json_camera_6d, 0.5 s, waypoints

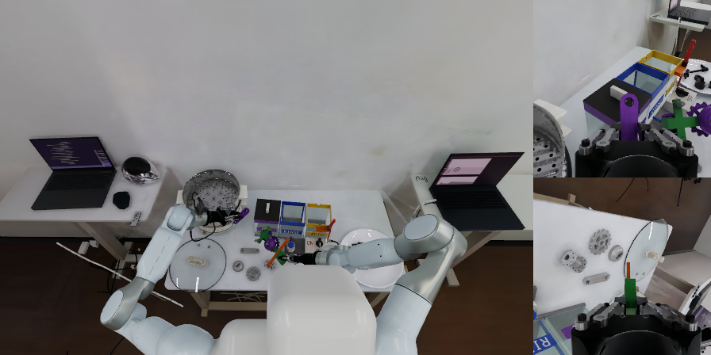R 61 348 1173, -76 14 63, -64 -23 -73, 14. L -122 176 1252, 73 7 68, 49 64 -59, 26. Camera 1339, -1 -64 -77
{"right": {"position": [0.061, 0.348, 1.173], "rotation": [-0.042, 0.963, -0.267, -0.643, -0.230, -0.730], "gripper": 0.014}, "left": {"position": [-0.122, 0.176, 1.252], "rotation": [0.473, -0.763, -0.439, 0.487, 0.643, -0.592], "gripper": 0.026}}

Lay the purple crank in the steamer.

{"right": {"position": [0.061, 0.348, 1.173], "rotation": [-0.042, 0.963, -0.267, -0.644, -0.231, -0.729], "gripper": 0.000}, "left": {"position": [-0.204, 0.078, 1.318], "rotation": [0.693, -0.623, -0.362, 0.422, 0.758, -0.498], "gripper": 0.000}}
